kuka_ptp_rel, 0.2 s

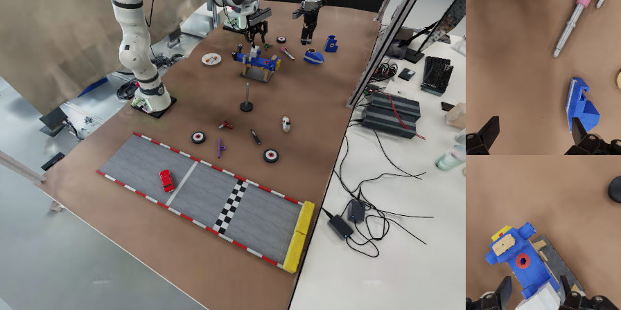R joints 33 12 23 -117 -26 136 106, 389 -28 229, 29 3 -96, -51 -84 -18, 62. L joints 3 28 -33 -107 23 137 146, 602 243 166, 13 -3 -99, 11 99 -2, 87. Camera 846 -1128 869, -28 48 -83, 87 49 -2

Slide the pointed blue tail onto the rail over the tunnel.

R: PTP_REL {A1 -0.75, A2 0.57, A3 -0.19, A4 0.64, A5 1.84, A6 -0.05, A7 0.68}
R: GRIP(62.3)
L: PTP_REL {A1 1.94, A2 0.18, A3 0.25, A4 -1.46, A5 0.63, A6 2.81, A7 2.66}
L: GRIP(87.9)
